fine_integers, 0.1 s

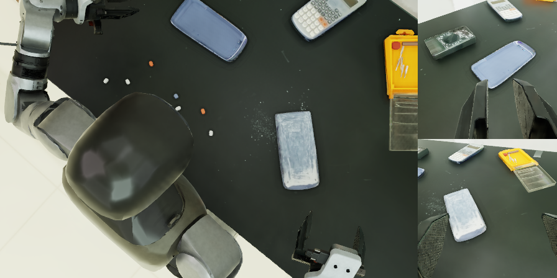R 170 -273 149, 86 38 -33, 38 -92 -6, 82. L 247 264 139, 73 -53 -44, -59 -81 1, 21. Camera 25 -114 1053, 13 11 -99, 65 -76 0
16996,-27291,14882,-23192,-4141,-16307,8220,24671,26425,13921,23005,-7392,14331,2052

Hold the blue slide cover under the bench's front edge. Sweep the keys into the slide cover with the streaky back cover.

17842,-25926,12976,-23332,-5125,-15466,8220,25668,25260,11912,22723,-9253,12594,1934
